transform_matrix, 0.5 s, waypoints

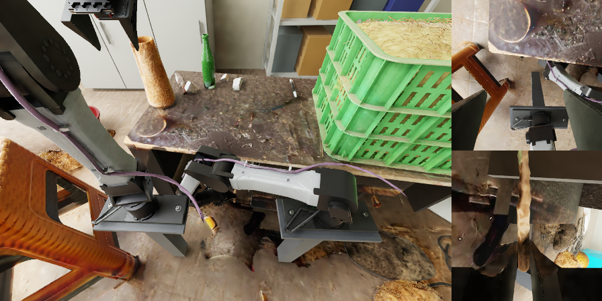R 195 6 161, 57 -64 -51, 12 -56 82, 13. L 268 279 771, 46 2 -89, 2 -100 -1, 87. Camera -176 4 917, 65 5 -76, 5 -100 -2
right matrix: 0.814 0.115 0.569 0.195 0.527 -0.558 -0.641 0.006 0.243 0.822 -0.515 0.161; gripper: 0.013
left matrix: 0.885 0.015 0.465 0.268 0.007 -1.000 0.020 0.279 0.465 -0.015 -0.885 0.771; gripper: 0.087

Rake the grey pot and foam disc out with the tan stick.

right matrix: 0.803 0.061 0.593 0.226 0.514 -0.575 -0.637 0.007 0.302 0.816 -0.493 0.129; gripper: 0.000
left matrix: 0.885 0.015 0.465 0.268 0.007 -1.000 0.020 0.279 0.466 -0.015 -0.885 0.771
